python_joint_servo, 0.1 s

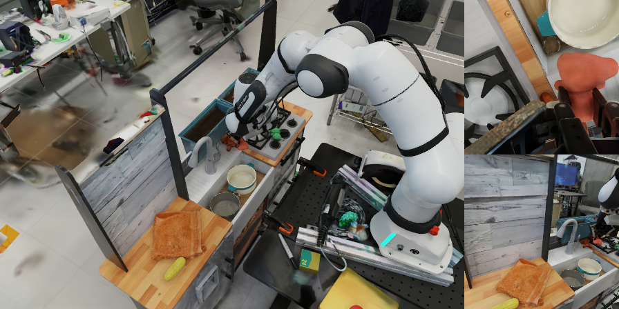R joints 0 52 -10 -105 17 163 0, 632 -131 213, 11 -5 -99, 37 93 -1, 23. Camera 88 700 1267, 38 -54 -75, -82 -57 0
arm.servo_j([-0.008, 0.914, -0.173, -1.824, 0.292, 2.851, -0.005])
arm.gripper.move(0.023)

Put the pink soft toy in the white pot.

arm.servo_j([0.180, 0.902, -0.241, -1.960, 0.421, 2.939, 0.327])
arm.gripper.move(0.000)
